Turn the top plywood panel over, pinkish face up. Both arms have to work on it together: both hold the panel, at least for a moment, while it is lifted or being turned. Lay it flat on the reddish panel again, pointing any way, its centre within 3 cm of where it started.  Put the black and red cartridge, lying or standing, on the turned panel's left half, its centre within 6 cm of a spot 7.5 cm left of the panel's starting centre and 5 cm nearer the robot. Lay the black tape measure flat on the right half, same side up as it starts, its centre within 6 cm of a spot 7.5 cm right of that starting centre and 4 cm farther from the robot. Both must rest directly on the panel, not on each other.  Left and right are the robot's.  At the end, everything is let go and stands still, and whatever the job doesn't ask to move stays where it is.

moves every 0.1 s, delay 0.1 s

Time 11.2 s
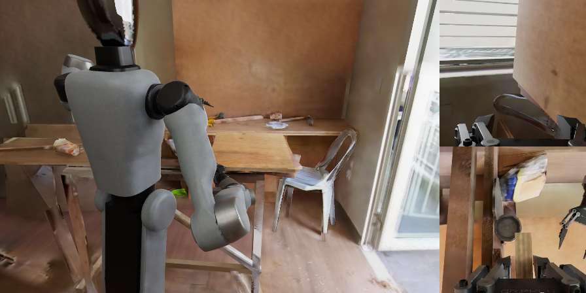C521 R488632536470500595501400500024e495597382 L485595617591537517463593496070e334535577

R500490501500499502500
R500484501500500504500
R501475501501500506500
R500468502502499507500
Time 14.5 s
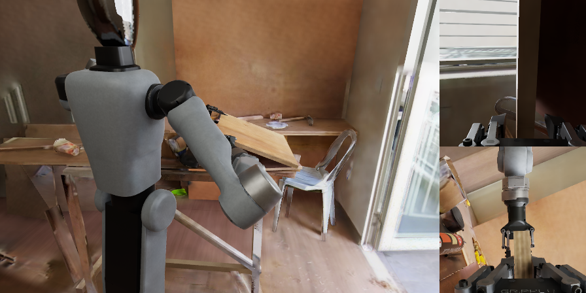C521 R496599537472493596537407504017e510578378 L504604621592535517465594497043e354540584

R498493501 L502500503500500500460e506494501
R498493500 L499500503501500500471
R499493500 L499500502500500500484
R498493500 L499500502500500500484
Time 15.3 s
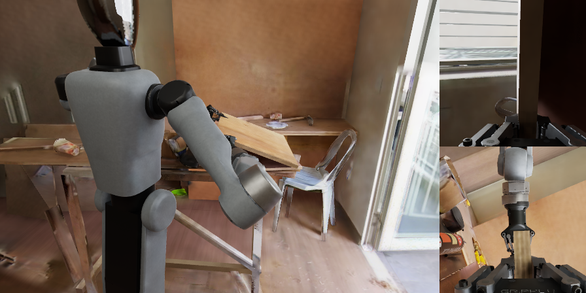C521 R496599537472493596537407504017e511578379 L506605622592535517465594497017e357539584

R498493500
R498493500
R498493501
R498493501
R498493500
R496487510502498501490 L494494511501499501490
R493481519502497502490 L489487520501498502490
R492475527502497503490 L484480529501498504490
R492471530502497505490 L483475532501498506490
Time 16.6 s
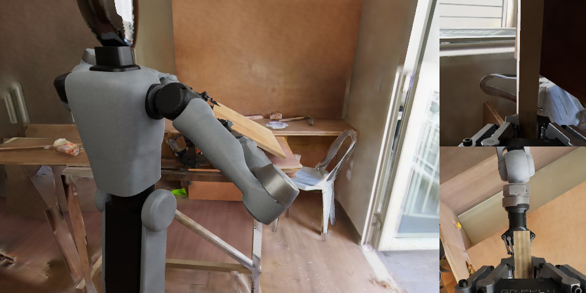C521 R491585555466487593551414506017e524587394 L495592639584549523451587494017e353528582

R501463516502495513490 L482459519502495514490
R502463509502495514490 L486458511502495514490
R504465500501496514490 L489459501502496514490
R506466493501496514490 L490463494501496514490
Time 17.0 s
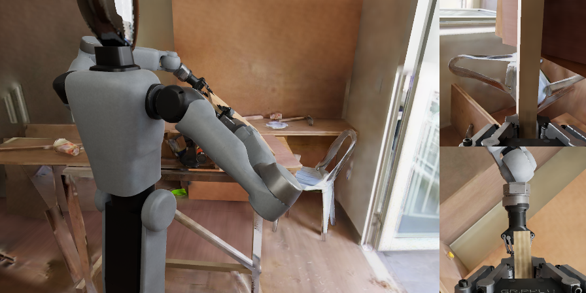C521 R491571560464479591568427510017e528590401 L487577645570566529434574490017e356515579

R508469485500495514490 L493466485500496515490
R509470480500495514490 L495468480500496516490
R510472473500496513490e491481476 L497470473500496516490
R511474468499496514490e482486471 L499472468499497515490
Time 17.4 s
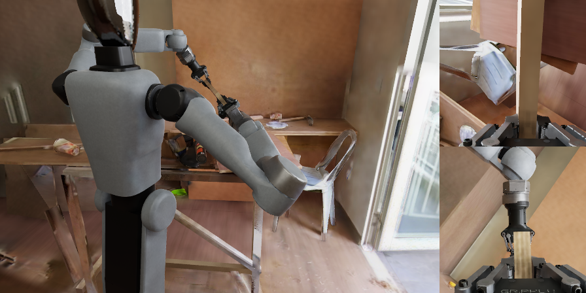C521 R495560554464472589581444516017e528584397 L483564638551580533420557484017e364502574

R511477463499496514490 L501476463499497515490
R512479459500496513490 L503478460499497515490
R512482458500497512490 L504482459499498513490
R511484459499497511490 L504485460499498511490
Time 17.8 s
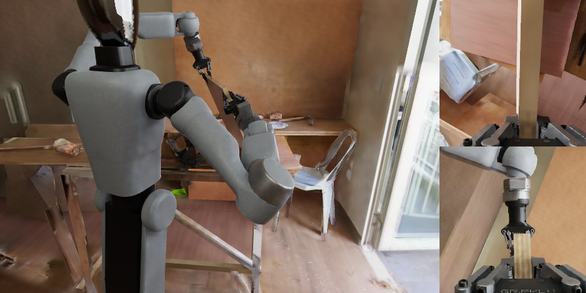C521 R501552539465467588591464522017e518580384 L483556622529590532410537478017e376491567

R509488465499498509490 L504489467499498510490
R508491471500499507490 L505491473499499508490
R506494476500499506490 L505493478500499506490e519485481
R500500500500500500490 L500500500500500500490
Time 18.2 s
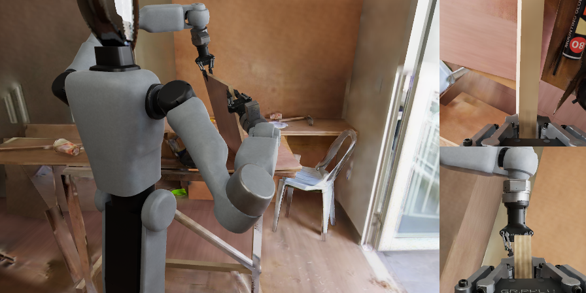C521 R505548528467464587594475525017e507580377 L483552610516594531407524473017e385486562

R500500500500500500490 L500500500500500500490
R496499500499497503490 L497501497
R500499499 L501499495
R499499497 L501500497
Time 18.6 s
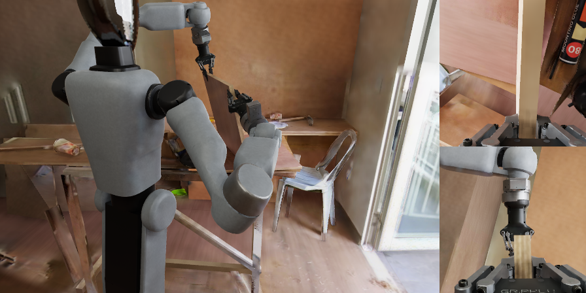C521 R505548528467464587594477526017e506579376 L483552609515594530407524472017e387484560

R499499497 L501500497
L501500498
L501500498
hold
L501500499500501500539
L501500499500501500539
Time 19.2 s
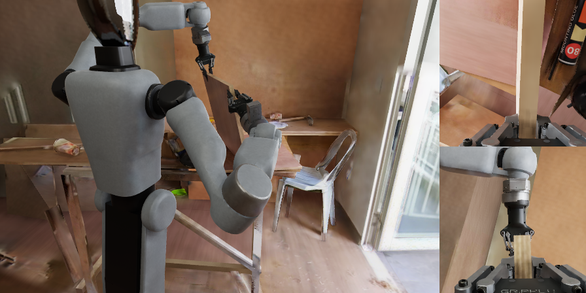C521 R505548528467464587594477526017e505579376 L483552608515594530407524472020e387484559

L500500500500500500533
L500500501501500500514
hold
hold
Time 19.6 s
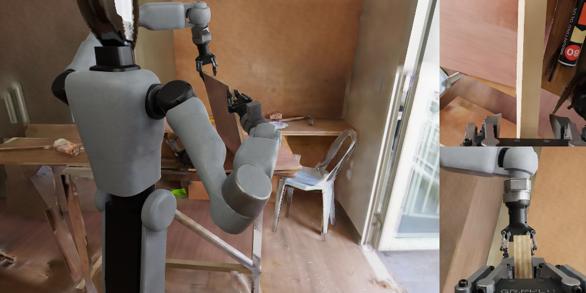C521 R504548528467464587594477526017e505579376 L483552608515594529407524472055e387484559

hold
hold
L499497500500500500507
L499494499500500500507
L497483495500500500509
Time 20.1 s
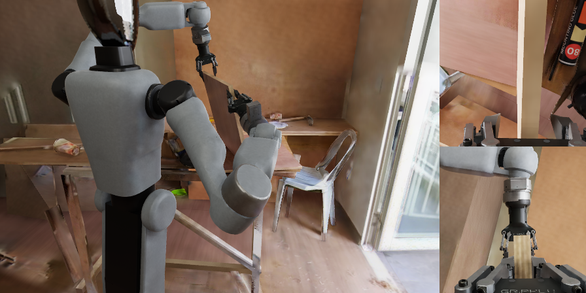C521 R504548528467464587594477526017e505579376 L483551608515594530407524472059e387483559

L497473492500500500505e500485484
L498470492500500500507e501483482
L495473495501499500505
R517497504499500505490 L483484491500499499505
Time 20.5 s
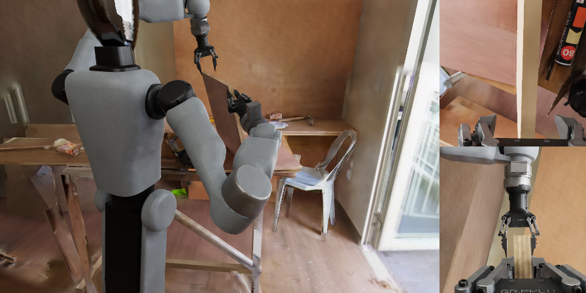C521 R504548528467464587594477527017e506579376 L482542604515594530407523473067e385478554

R533494507498500510490 L471492486
R546495511497501512490 L461497481e460483484
R551497514496501514490 L458499476e458482478
R553500515495501515490 L460512476501502503500
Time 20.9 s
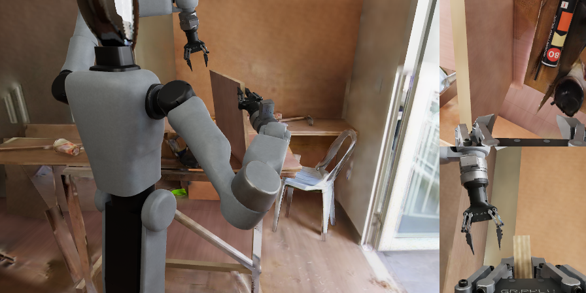C521 R517546531472462588596494528017e512578379 L470537598516594530407525472070e374474549

R552502515495500514490 L467527476501503505500
R551505515495500514490 L481542477501504506500
R552507515495501515490 L492548481502504506500e503494491
R550511515495500515490 L496551483502505507505e512494492
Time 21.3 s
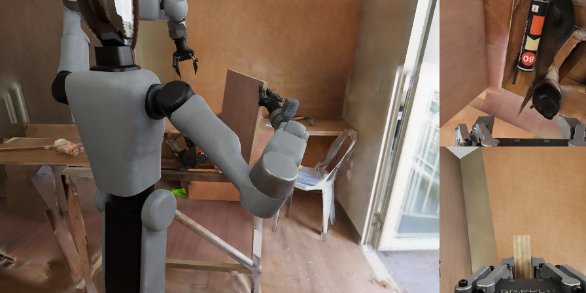C521 R539547537482463591594519527017e522575385 L460548589512594531405520476070e364471546

R549513515496500514490 L495549484502505507505
R547517515495500514490 L498550485501504506500
R545519514495500514490 L500551484501504506500
R543522514495499514490e521488519 L507549486501504506500
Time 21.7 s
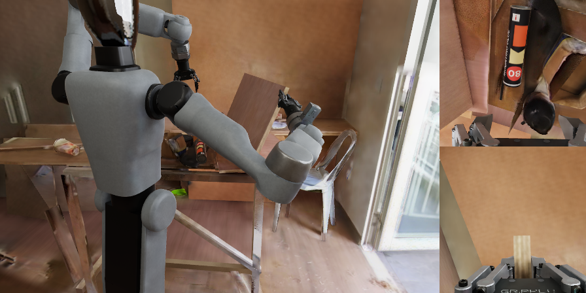C521 R560553542491465593587543524017e531570391 L460568583507594534402513482074e371471545

R542524514495499514490 L512548488501504505500
R540526513495499514490 L516547490501503505500e535521523
R537528513495499513490 L516546491501503505500e536527527
R535530513495499513490 L520546489500503504500
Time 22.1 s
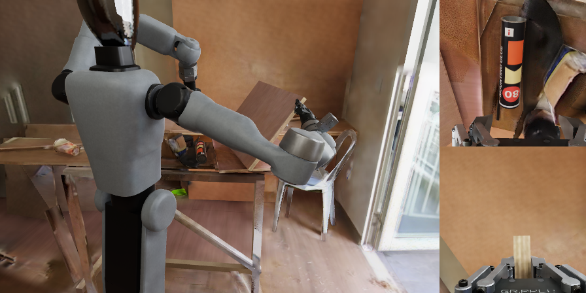C521 R579565547499471596574564520017e539565399 L465588579501593536401506487074e385476551

R533531512496499513490 L521544491500503504500
R531533511496499514490 L518539493500503504500e533530518
R531535511496499515490 L516534495501502503500e526532520
R528537510496499514490 L510519495
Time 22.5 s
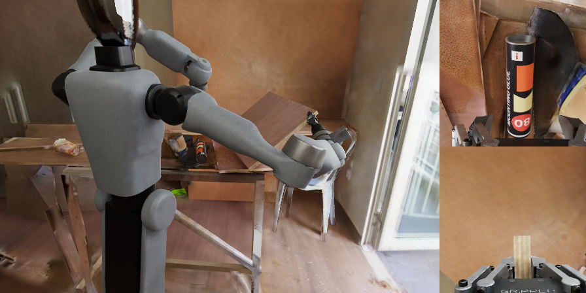C521 R593580552504479598557581515017e541573407 L473606576497593537400500492074e399486557

R527538509497500514490 L503505498
R524540508497500515490 L501498501e496508509
R522541507497500515490 Le495510511
R512541501497502515490
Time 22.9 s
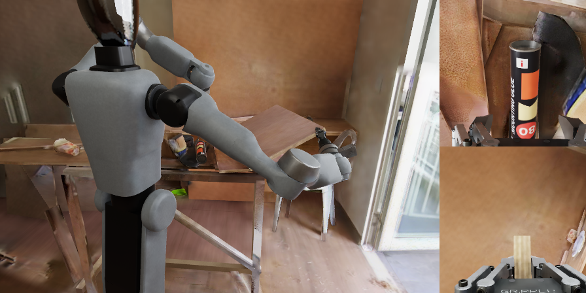C521 R604599555508487599537593509017e540585415 L474608575497593537400499493074e402491561

R503541495497504515490
R484532484498506511490
R470522476499509508490 Le497507506
R459513474499509506490 Le497507507
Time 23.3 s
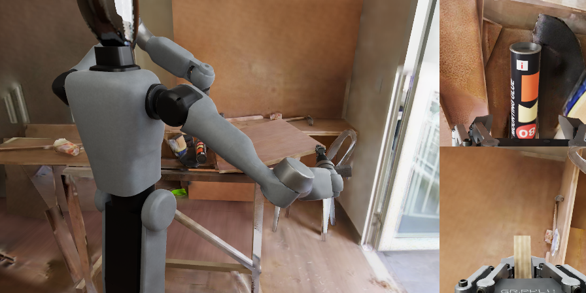C521 R604617550520494598517598502017e536589412 L474608575497593537400500493074e402493562

R453507475500508504490
R451503476501508503490
R451502476501508503490
R451500478501508502490
